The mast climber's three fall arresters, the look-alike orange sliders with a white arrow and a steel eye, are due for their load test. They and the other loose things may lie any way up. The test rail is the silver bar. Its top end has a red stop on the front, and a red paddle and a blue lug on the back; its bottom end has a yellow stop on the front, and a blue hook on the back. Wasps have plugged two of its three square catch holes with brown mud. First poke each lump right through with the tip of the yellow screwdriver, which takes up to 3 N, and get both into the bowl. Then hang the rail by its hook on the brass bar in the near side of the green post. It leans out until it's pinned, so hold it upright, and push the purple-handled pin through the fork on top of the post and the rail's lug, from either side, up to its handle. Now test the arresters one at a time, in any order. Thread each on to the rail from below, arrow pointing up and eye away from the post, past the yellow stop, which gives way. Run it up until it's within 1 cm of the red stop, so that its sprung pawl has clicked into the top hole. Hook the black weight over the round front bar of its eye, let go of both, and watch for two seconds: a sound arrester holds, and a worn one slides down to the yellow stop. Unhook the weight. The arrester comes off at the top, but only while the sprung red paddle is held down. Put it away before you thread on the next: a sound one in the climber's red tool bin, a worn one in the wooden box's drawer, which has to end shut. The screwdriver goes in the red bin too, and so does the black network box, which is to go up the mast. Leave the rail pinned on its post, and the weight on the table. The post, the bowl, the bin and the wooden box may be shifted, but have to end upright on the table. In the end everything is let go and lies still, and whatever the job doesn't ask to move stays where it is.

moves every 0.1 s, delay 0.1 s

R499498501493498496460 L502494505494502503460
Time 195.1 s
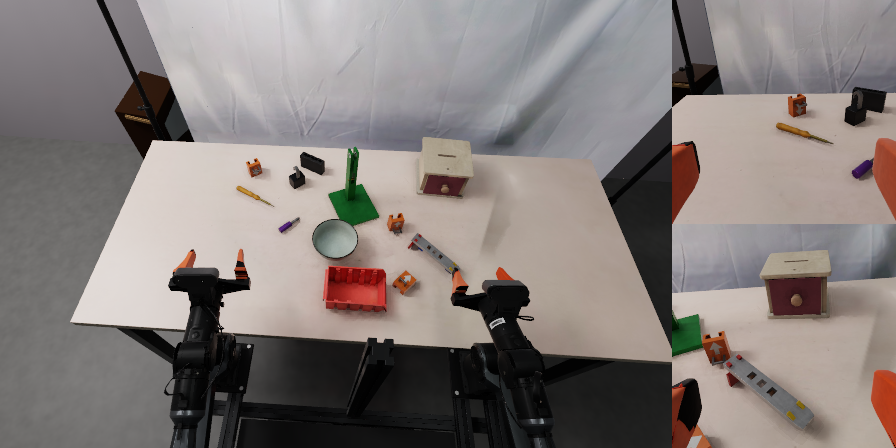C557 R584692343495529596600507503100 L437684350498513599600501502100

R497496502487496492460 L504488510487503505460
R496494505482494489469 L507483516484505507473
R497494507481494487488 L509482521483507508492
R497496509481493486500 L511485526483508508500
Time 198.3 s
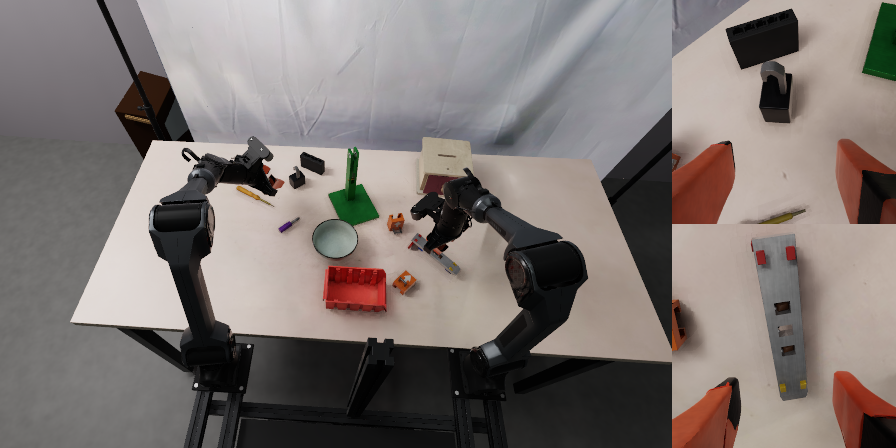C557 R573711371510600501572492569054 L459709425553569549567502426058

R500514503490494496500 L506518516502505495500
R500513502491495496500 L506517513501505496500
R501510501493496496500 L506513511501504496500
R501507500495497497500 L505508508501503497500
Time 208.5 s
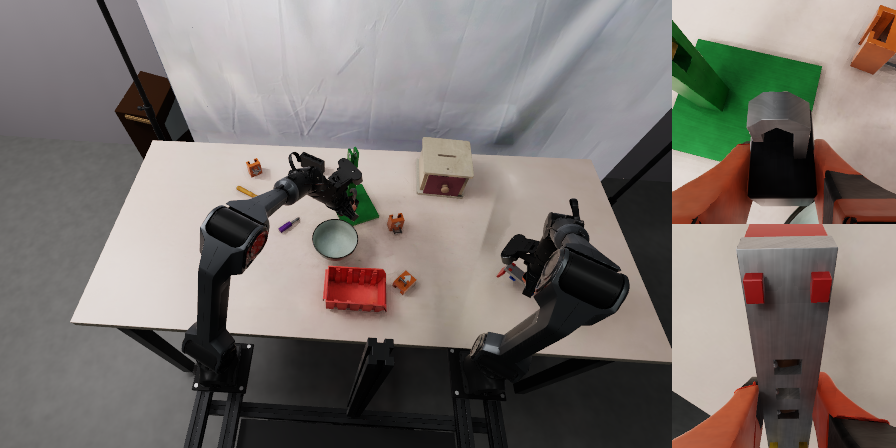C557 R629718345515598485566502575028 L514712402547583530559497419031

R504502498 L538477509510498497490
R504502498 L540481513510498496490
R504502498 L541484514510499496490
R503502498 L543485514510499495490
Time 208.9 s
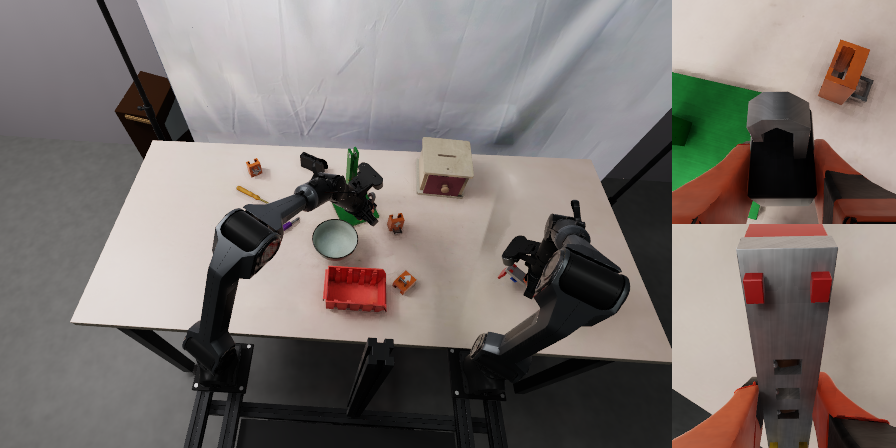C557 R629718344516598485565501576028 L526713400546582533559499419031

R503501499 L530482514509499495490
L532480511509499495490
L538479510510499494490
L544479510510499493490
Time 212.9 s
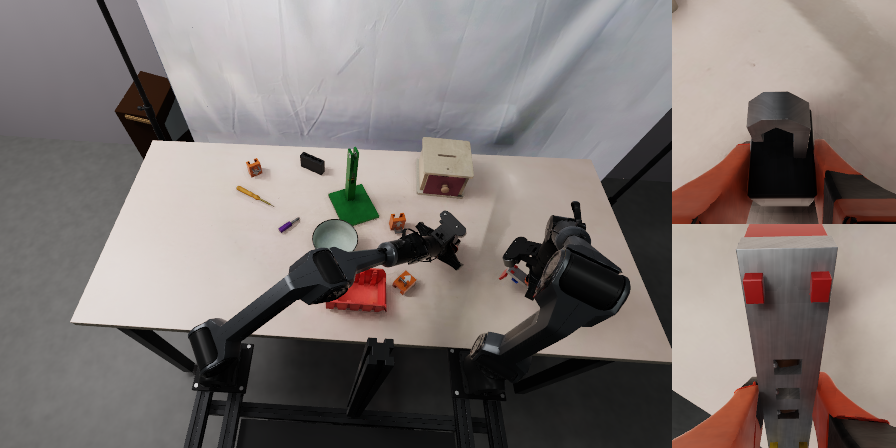C557 R630718344517597485565501576028 L586731383564564542555499417032

L501497502501501499516
L499498502
L498500502
L498500501
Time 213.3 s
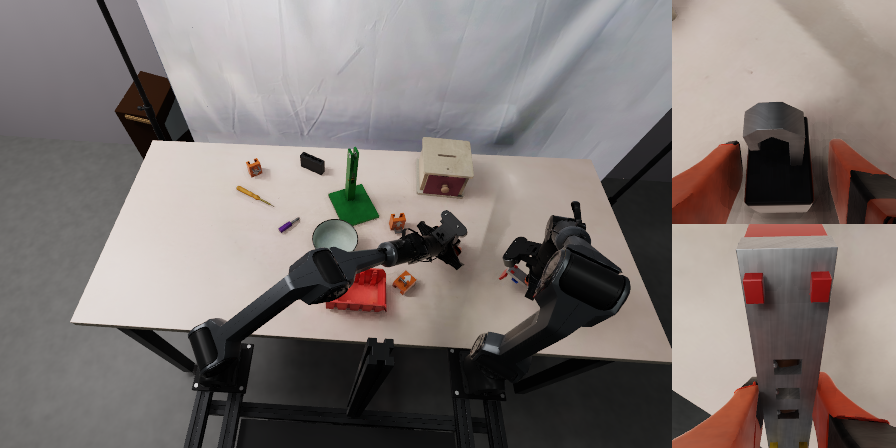C557 R630718344517597485565501576028 L587730383566563542554500416050

hold
hold
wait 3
L489492493
L480483487500500501500
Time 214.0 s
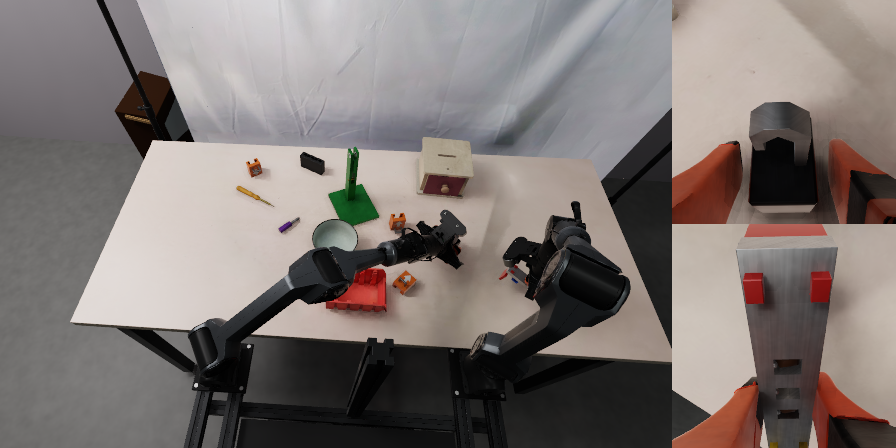C557 R630718344517597485565501576028 L586731383565563542554499416050

L471473489500499500500
L468465494
L461460504502497498540
L455460512503496498540
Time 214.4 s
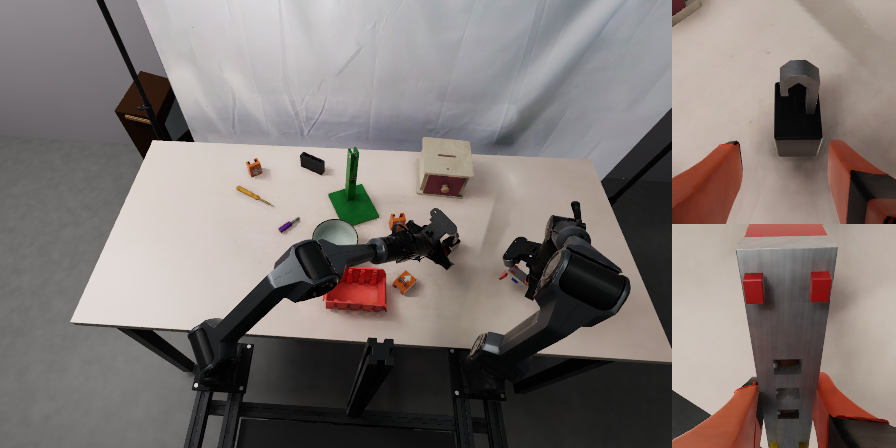C557 R630718344517597485565501576028 L576723380563565542556499417057

L450461515503495498535
L448462515503495498516
L453467511503496498505
L459472508503496498500
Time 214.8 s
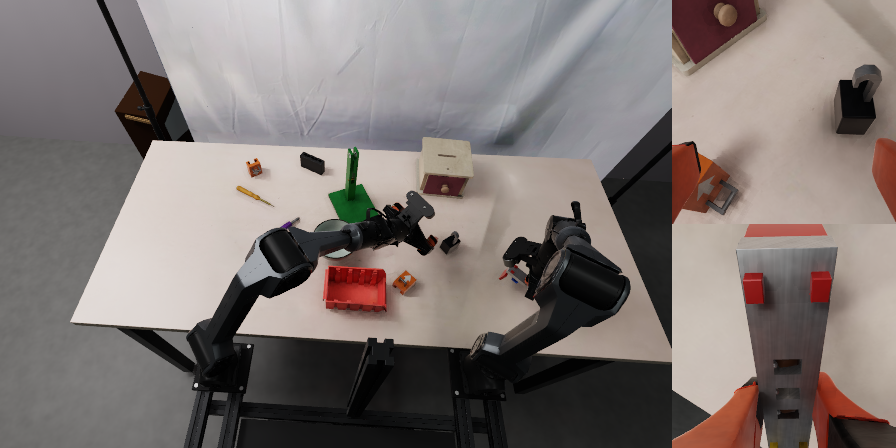C557 R630718344517597485565501576028 L559710386561563547561501421099

L463476505503497498500
L477484503502498499500
L476486504502498499500
L471486505503497499500
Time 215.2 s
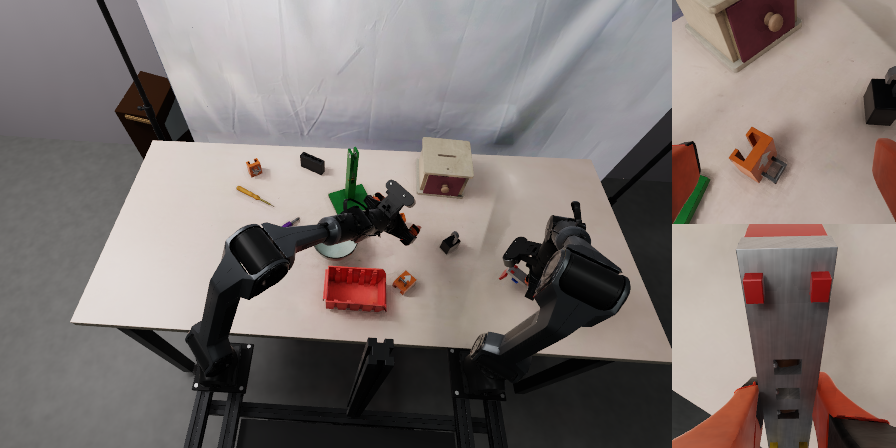C557 R630718344517597485565501576028 L547703388560561551564501423100

L464485506503496498500
L463485513504494498500
L464487519505494498500
L467490522505493498500
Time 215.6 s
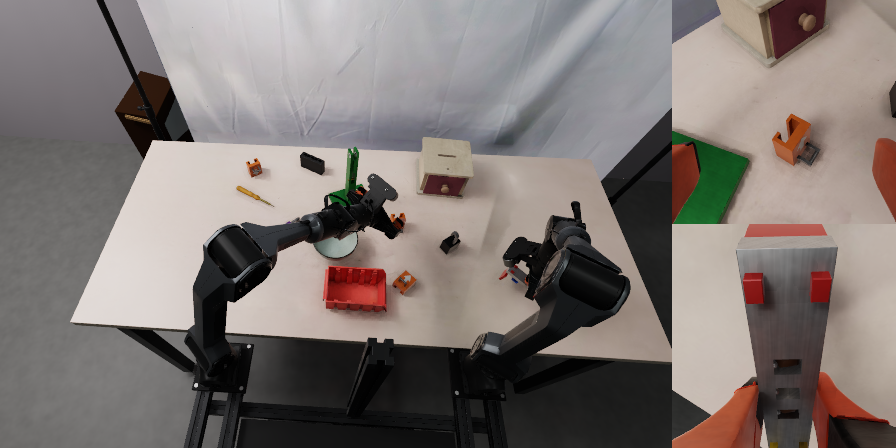C557 R630718344517597485565501576028 L536699391558559556568503427100

L467492524505494498500
L467493525505494499500
L466494526505494499500
L478495518504496499500
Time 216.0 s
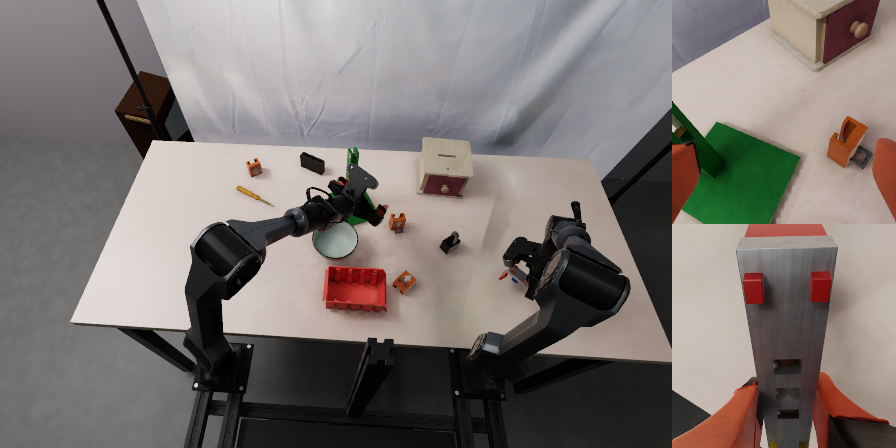C557 R630718344517597485565501576028 L524697400553556564574505433100

L477495516503497498500
L473496516503497498500
L467496519503496498500
L476497514502498498500
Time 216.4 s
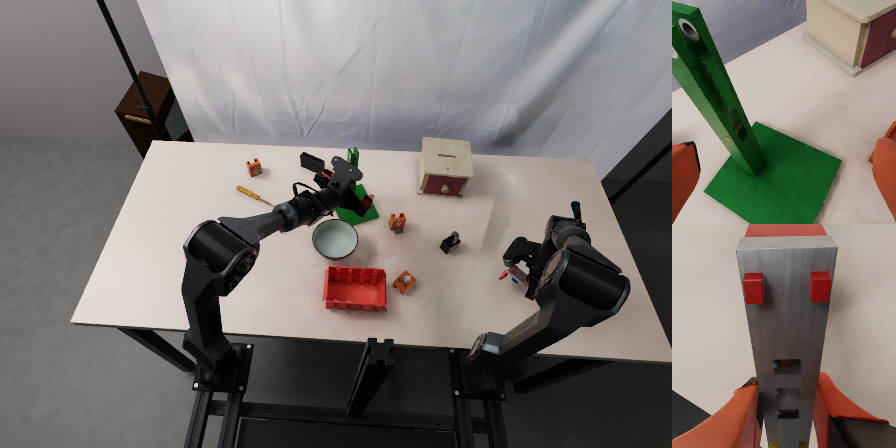C557 R630718344517597485565501576028 L515696407550553568578506438100

L475499511501498498500
L471500511500498498500
L466502512500498498500
L465507518499497498500
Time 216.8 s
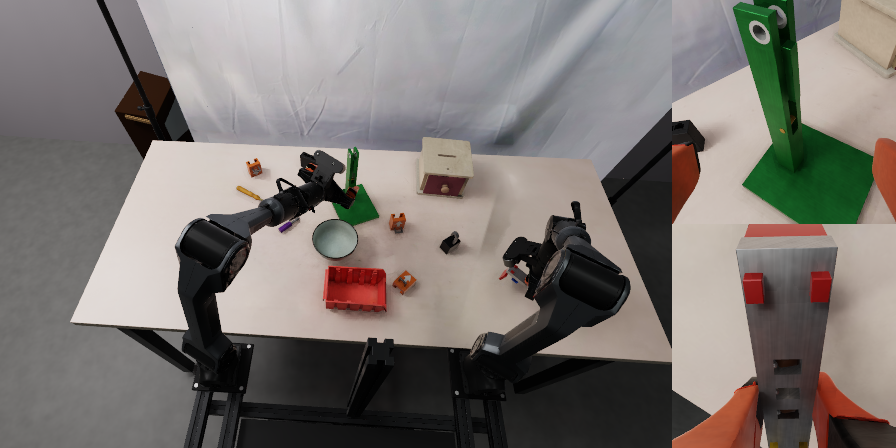C557 R630718344517597485565501576028 L504696413548551571581505442100

L469511521499498498500
L476514520498498498500
L483520525
L487523530499499499500
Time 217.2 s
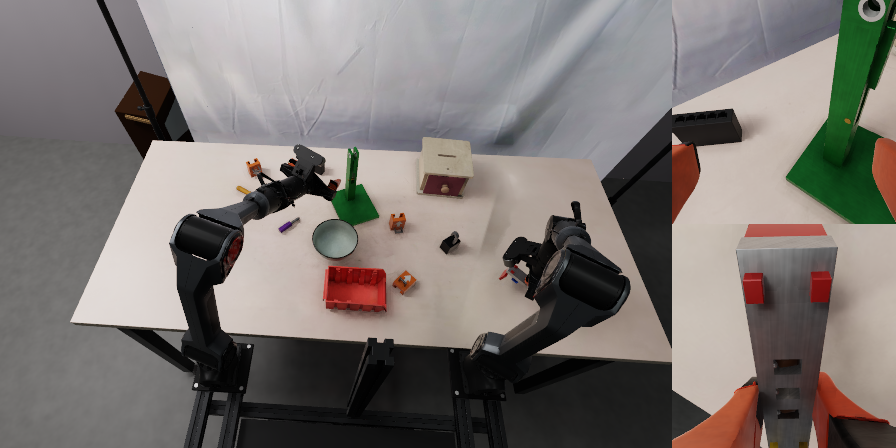C557 R630718344517597485565501576028 L493698420546551573584503445100

L488525533500499499500
L486527533500498499500
L484527532
L484527532500498498500
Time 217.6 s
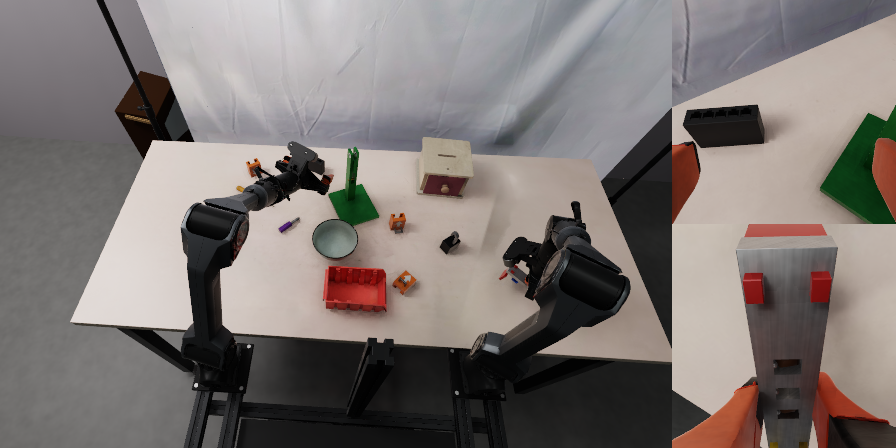C557 R630718344517597485565501576028 L488706430544551574585502447100

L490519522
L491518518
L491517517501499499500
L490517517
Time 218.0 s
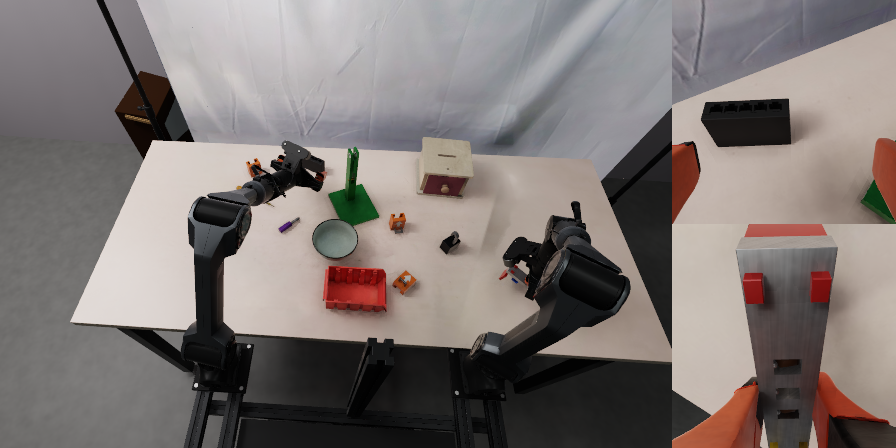C557 R630718344517597485565501576028 L484713438543551575586501450100

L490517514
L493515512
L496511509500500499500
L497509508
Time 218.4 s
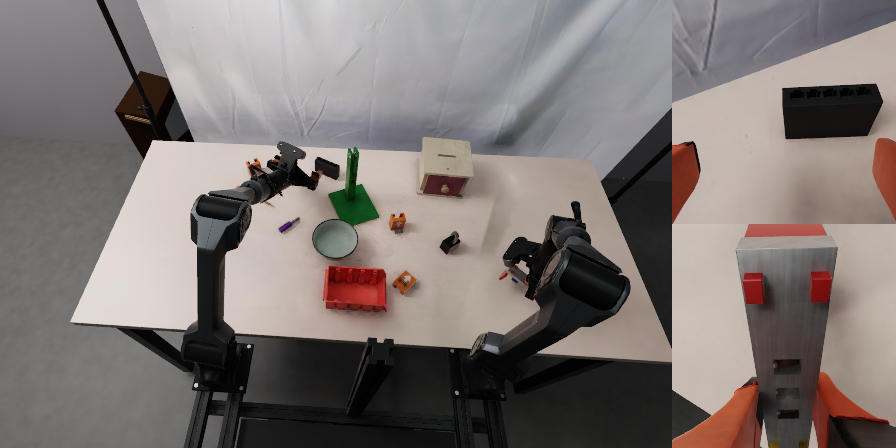C557 R630718344517597485565501576028 L480717442542550576587501451100

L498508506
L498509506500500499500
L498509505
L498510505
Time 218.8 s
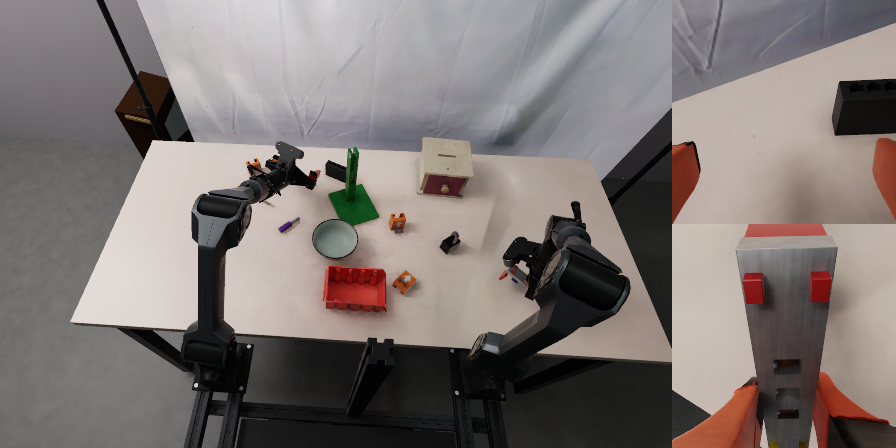C557 R630718344517597485565501576028 L479719444542550576588501452100

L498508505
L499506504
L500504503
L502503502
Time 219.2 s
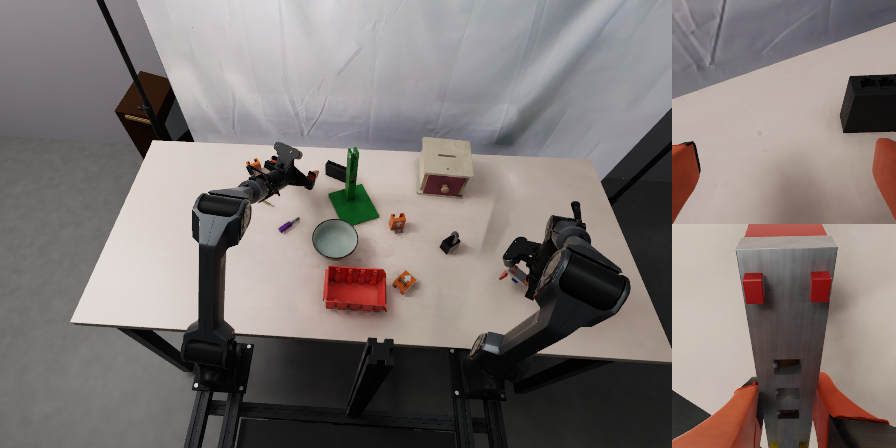C557 R630718344517597485565501576028 L478721445541550576588500452100

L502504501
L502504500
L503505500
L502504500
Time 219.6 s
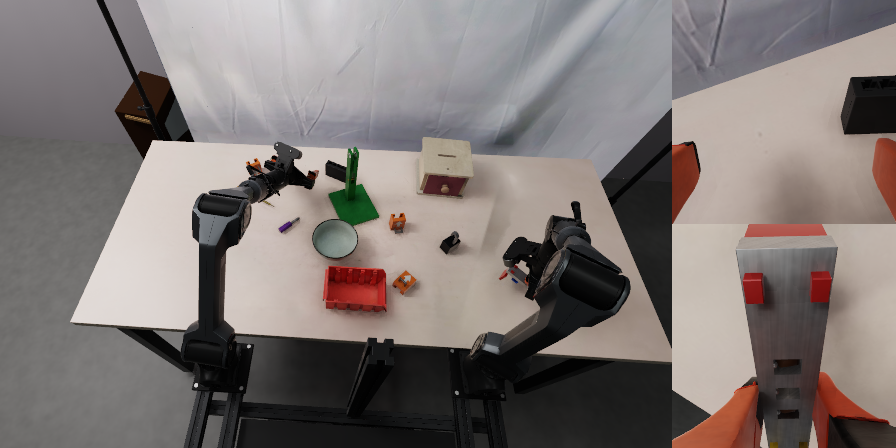C557 R630718344517597485565501576028 L478721446542550576588500452100

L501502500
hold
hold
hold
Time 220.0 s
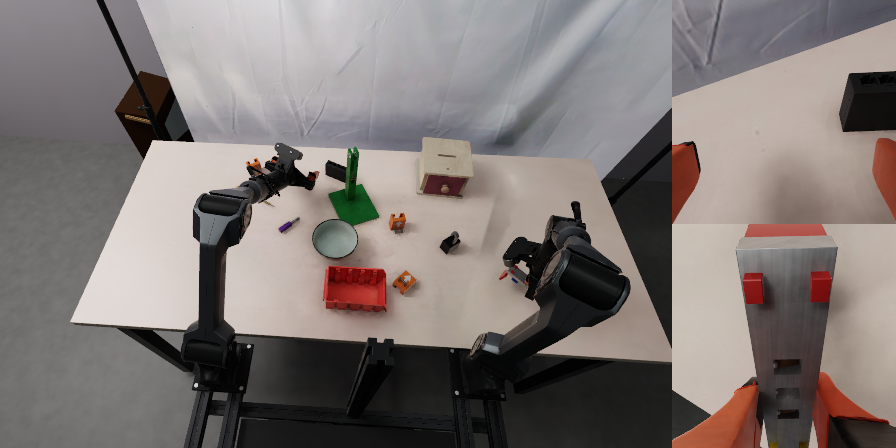C557 R630718344517597485565501576028 L478722446542550576587500451100

hold
L510497505504506498500
L520494510507512497500
L518495508506511497500
L519496504506513497500
L519497502505513496500
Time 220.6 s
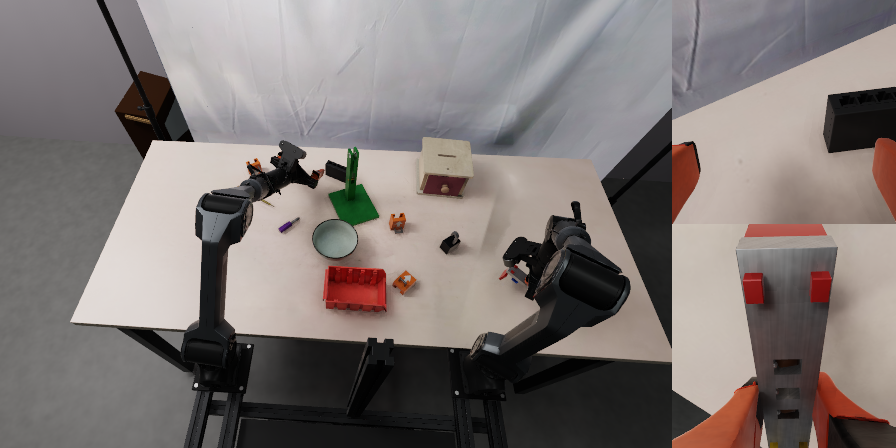C557 R630718344517597485565500576028 L483720448552544574581501442100

L517498502504513496500
L516499499503512497500
L513500498502510497500
L511501497502509497500
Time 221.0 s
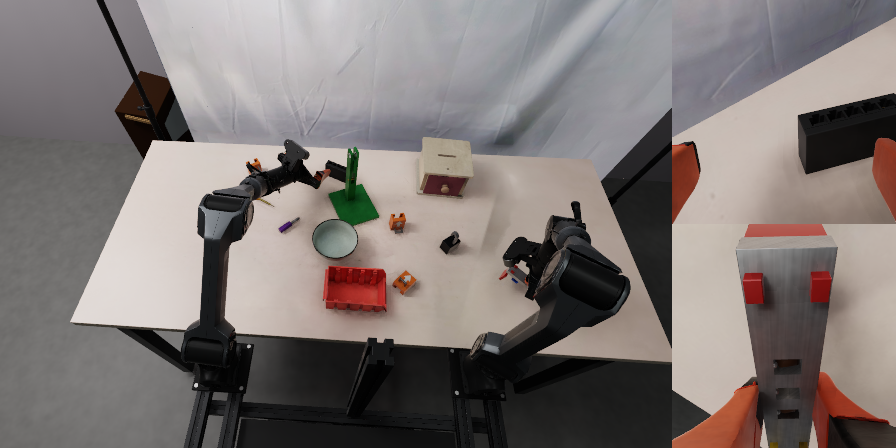C557 R630718344517597485565500576028 L489720449564538567572502431100

L510501497501508498500
L508501498501507498500
L508501497501506498500
L507502497501507498500
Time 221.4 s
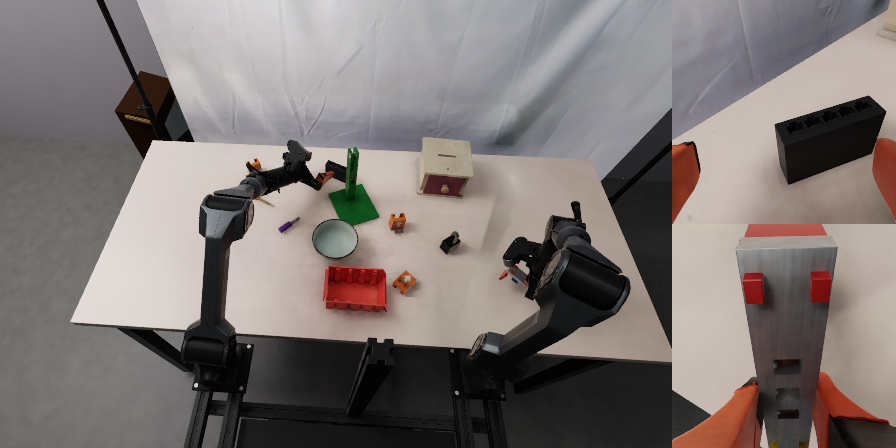C557 R630718344517597485565500576028 L492720448571535561565502424100

L505502497500505499500
L502501498
hold
hold
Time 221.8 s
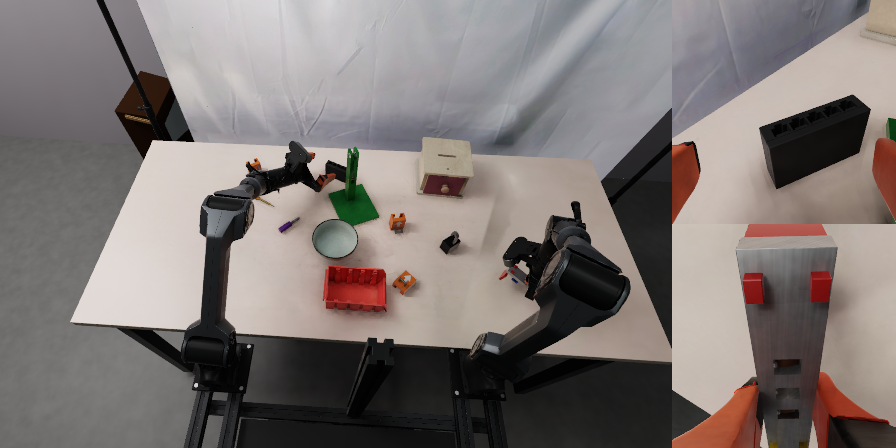C557 R630718344517597485565500576028 L494721447574534558561502420100

hold
hold
hold
hold
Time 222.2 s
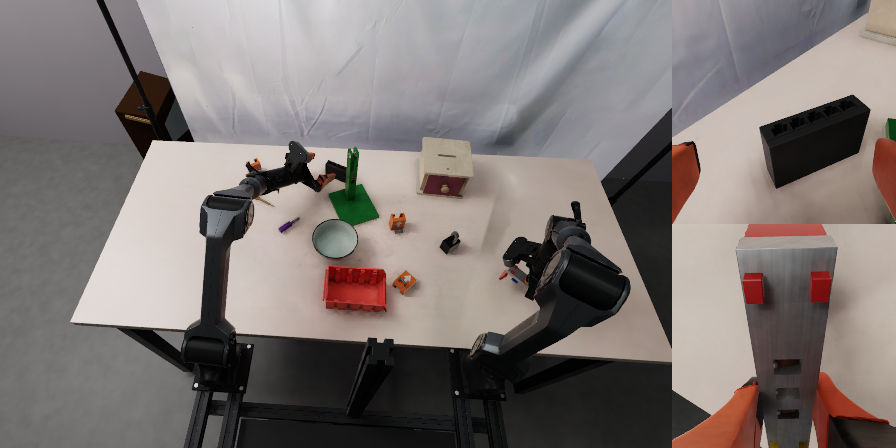C557 R630718344517597485565500576028 L494721447575534557561501421100

L509505502
L518510503
L524514504500499499500
L526515504
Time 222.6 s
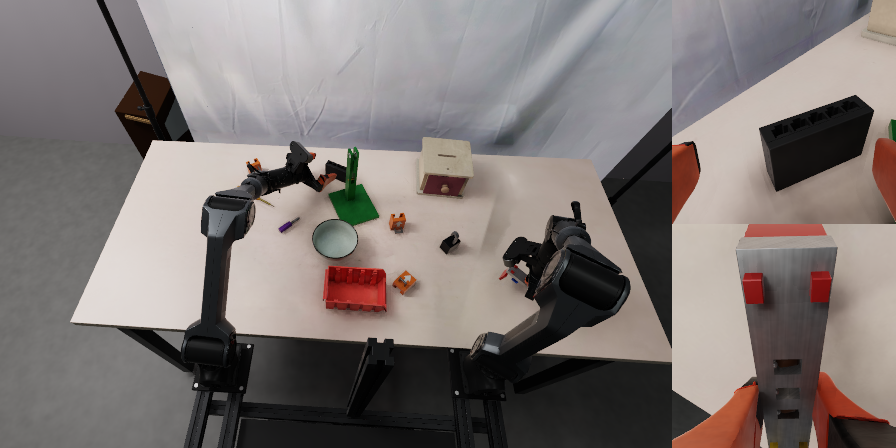C557 R630718344517597485565500576028 L496722447575533558561501421100

L518510503
L514507505
L512505507
L508503507
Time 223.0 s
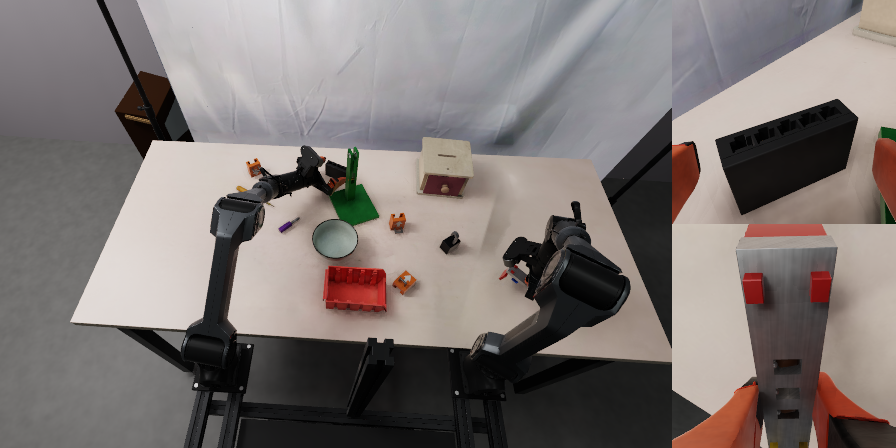C557 R630718344517597485565500576028 L503726448575533557560500420100

L508504506
L509504505
L510505505
L510505505
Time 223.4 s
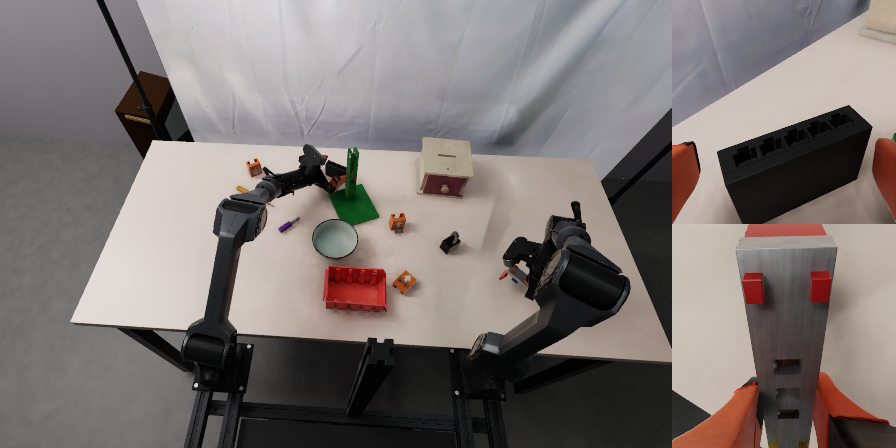C557 R630718344517597485565500576028 L504726450575533558561501421100

L509505505
L507504503
L505504502
L505504502
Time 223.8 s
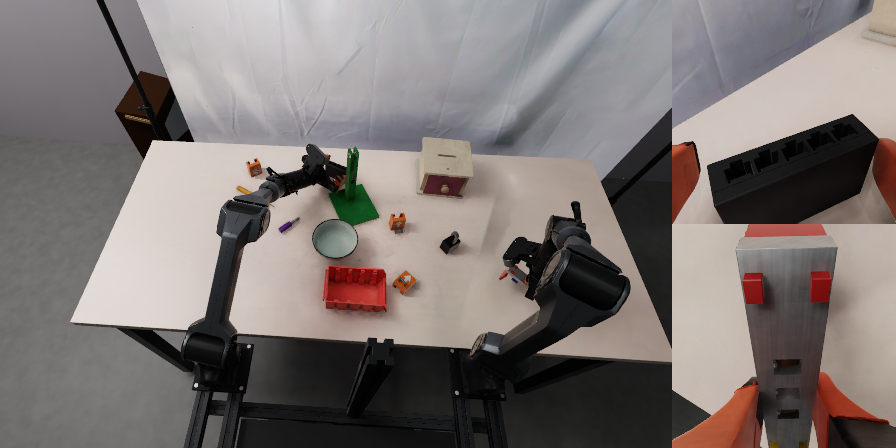C557 R630718344517597485565500576028 L506727451575532558562500421100

L504503501
L504503500
L503503499
L503503500
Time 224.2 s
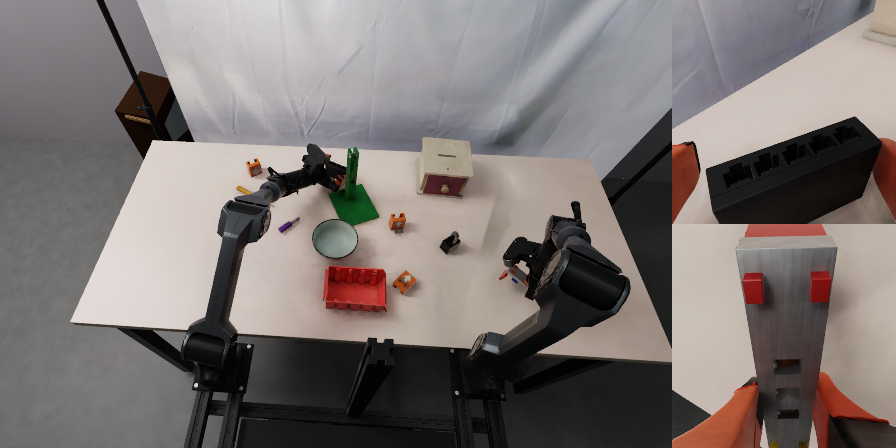C557 R630718344517597485565500576028 L507727452574532559562500421100

L503503500499500501460
L503502500499500501460
L502503499499500501460
L501502499500500501460
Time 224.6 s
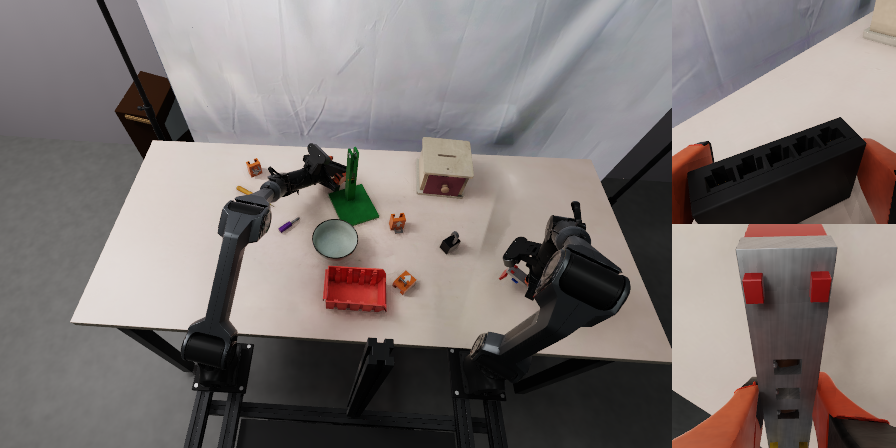C557 R630718344517597485565500576028 L507727452574533558562500421082

L501502499500500501460
L501502499500500501460
L501502499
L501502499
L501502499
hold
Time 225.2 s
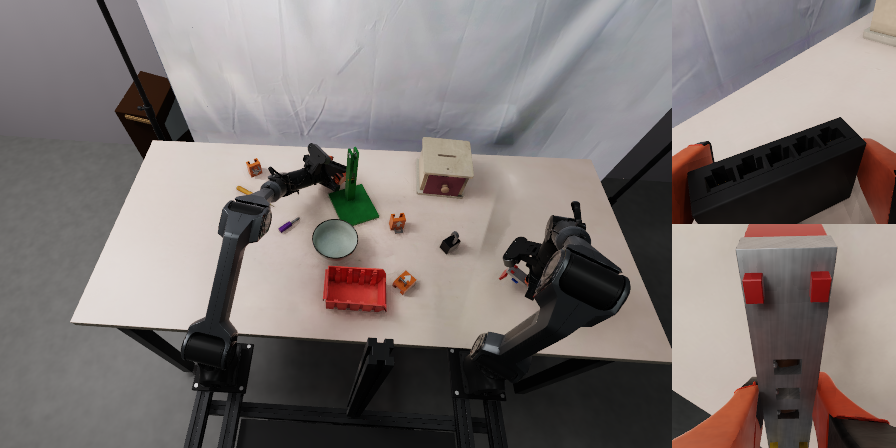C557 R630718344517597485565500576028 L507727452574533558562500421082

hold
hold
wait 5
L495493500
L491484500
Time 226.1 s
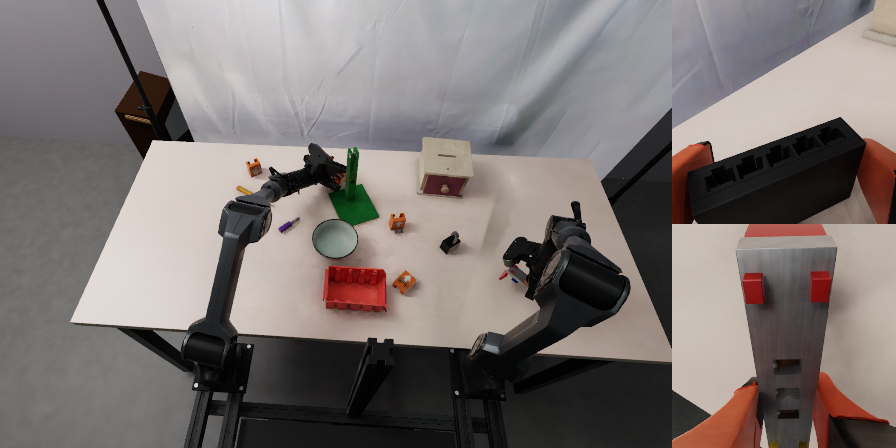C557 R630718344517597485565500576028 L507727452574533558562500421082

L484474501
L480465502
L471454504
L465444505504499498490
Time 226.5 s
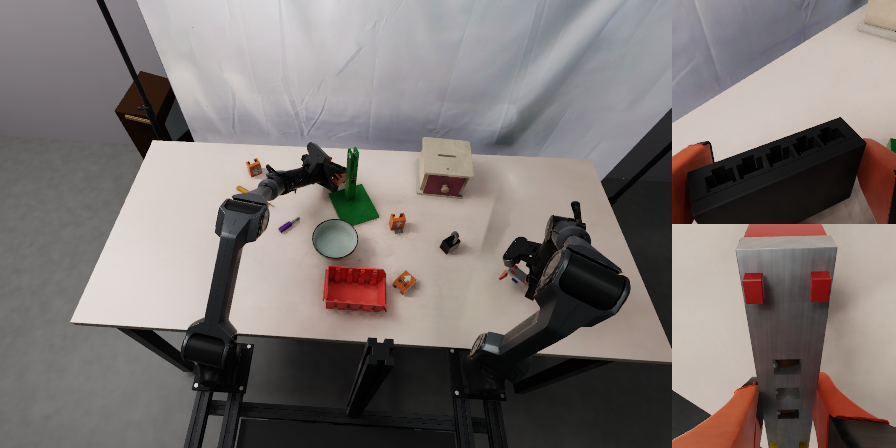C557 R630718344517597485565500576028 L505725450574537557561500421082

L459438501505500498490
L456437496506501499490
L452437490506501500490
L451438487506501500490
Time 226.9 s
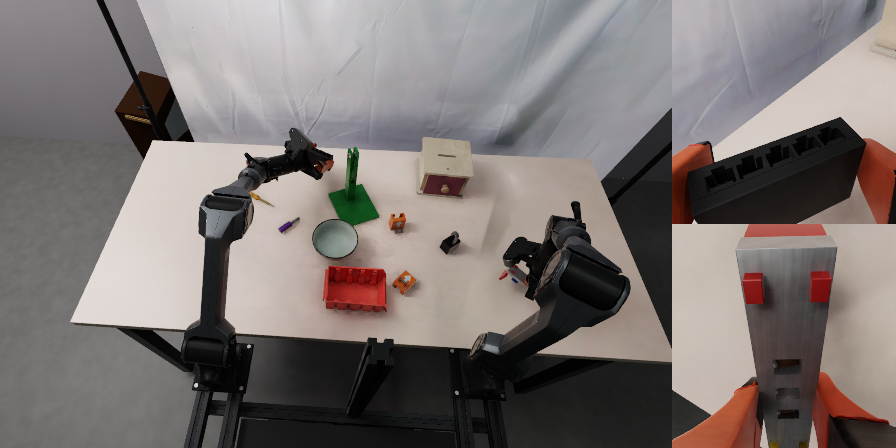C557 R630718344517597485565500576028 L492711451572536559562504422082

L451441483505501501490
L453444480505501502490
L463451483507500503490
L473456488509499504490
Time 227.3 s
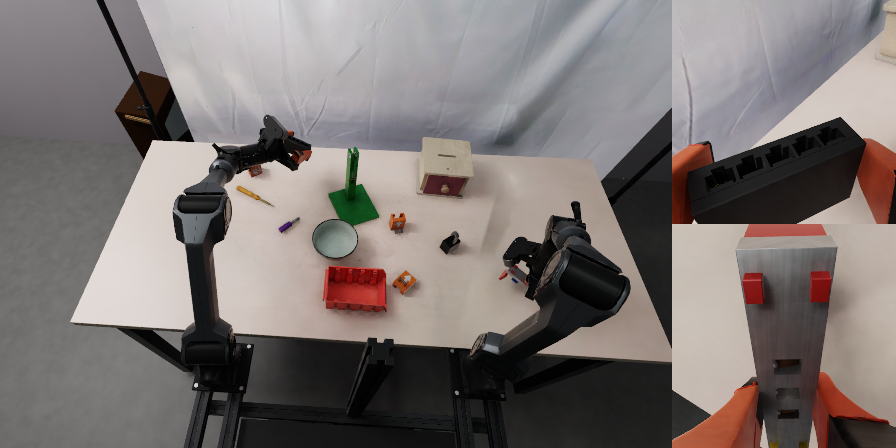C557 R630718344517597485565500576028 L476696446571536561562509422082

L489461498514498507490
L500463506518498510490
L506464511520497512490
L508463513520495512490
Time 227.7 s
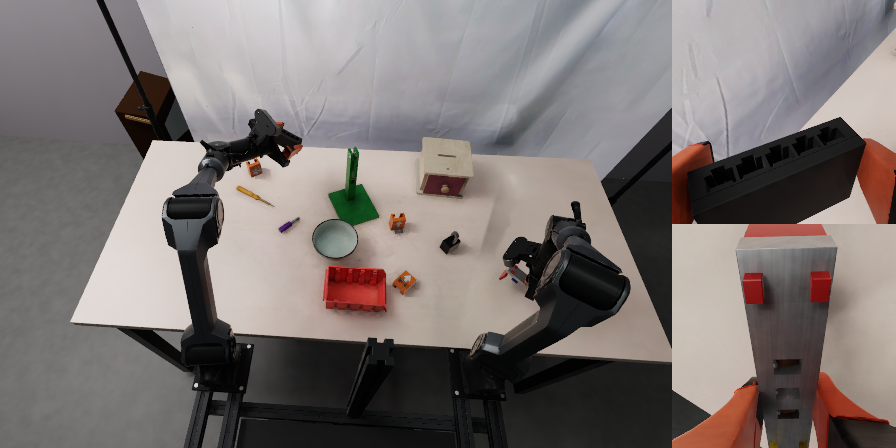C557 R630718344517597485565500576028 L472688446566534566561526425082

L507462512520494513490
L506462512520494514490
L505462510519493515490
L504463508518493515490
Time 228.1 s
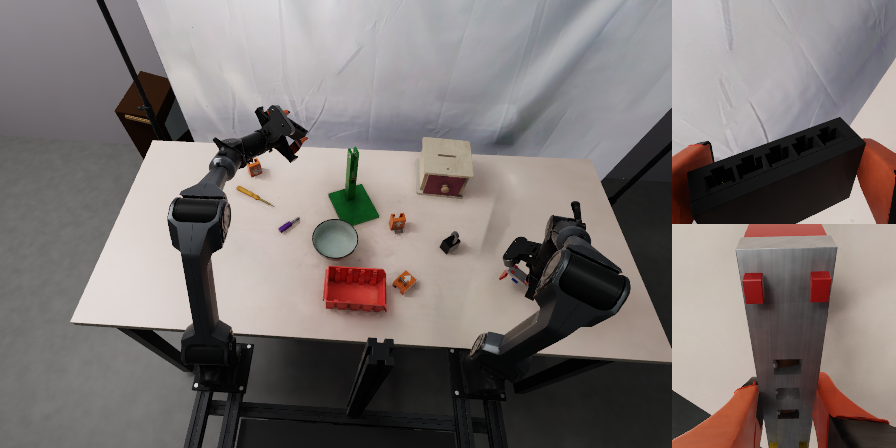C557 R630718344517597485565500576028 L475682450557531576557551436082

L504465506516493516490
L504466504515493516490
L503468502514493517490
L503469499513493518490
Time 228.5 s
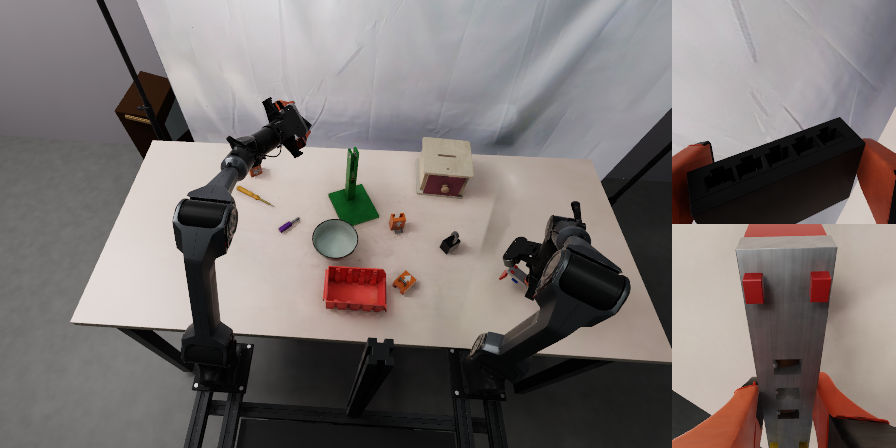C557 R630718344517597485565500576028 L478677451546530584547572449082

L503471496511493519490
L503473494509493519490
L503476491506494519490
L503479489505495520490
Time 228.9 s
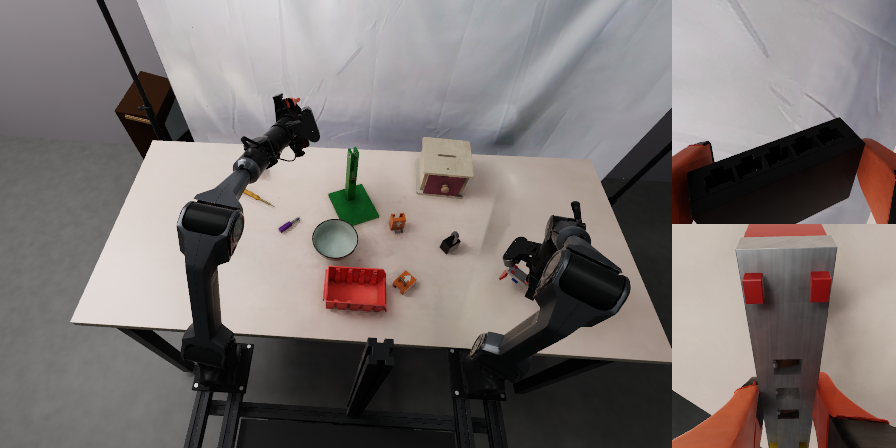C557 R630718344517597485565500576028 L480674450533532589530586458082

L503481486503496520490
L504484484502497521490
L505487481499499521490
L506489479497500520490
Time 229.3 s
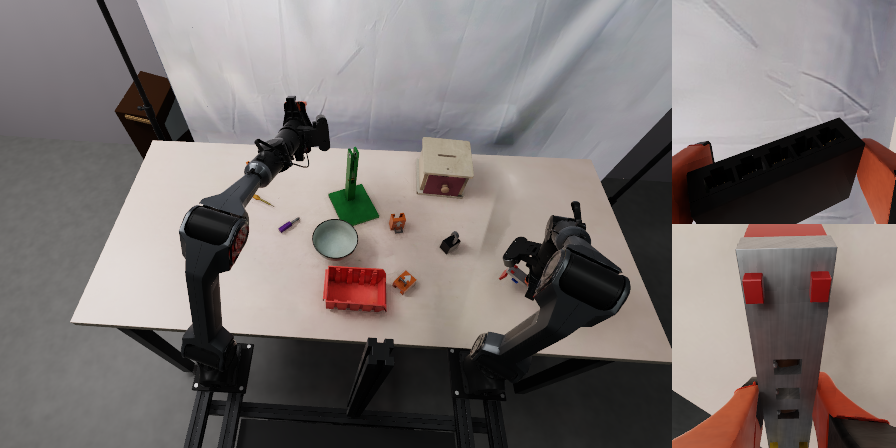C557 R630718344517597485565500576028 L482673445521538590507591460082

L506492476495502520490
L507493475495502518490
L507494473494504518490
L508495472493505517490
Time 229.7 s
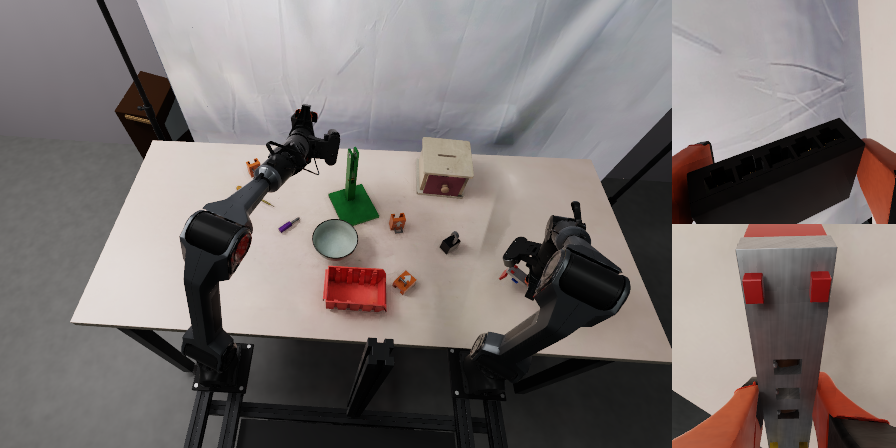C557 R630718344517597485565500576028 L484676436511550586482586452082

L509497470492507516490
L509498469492507515490
L510498468491509514490
L510498468491509514490
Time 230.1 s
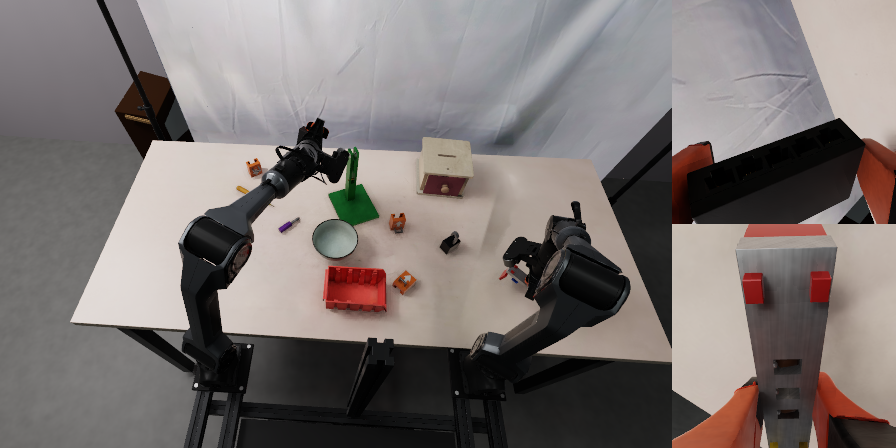C557 R630718344517597485565500576028 L487680425506563578459572445082

L510498467490511513490
L510499466490511512490
L510499466490512512490
L510499465490513511490
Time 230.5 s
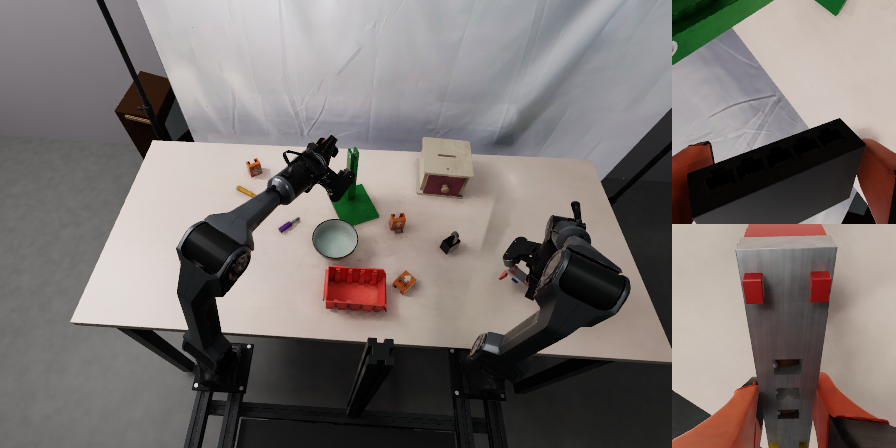C557 R630718344517597485565500576028 L490683412502574567439554442082

L510498464490514510490
L509498464490514509490
L509498464489515508490
L509498464489515508490
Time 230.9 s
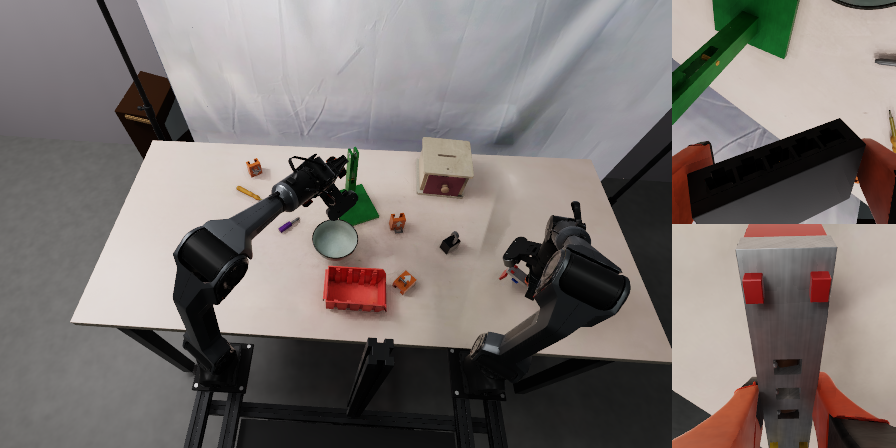C557 R630718344517597485565500576028 L492686399500584555422535447082

L509497463489516507490
L509496463490516506490
L509497463490517506490
L509498464490517505490
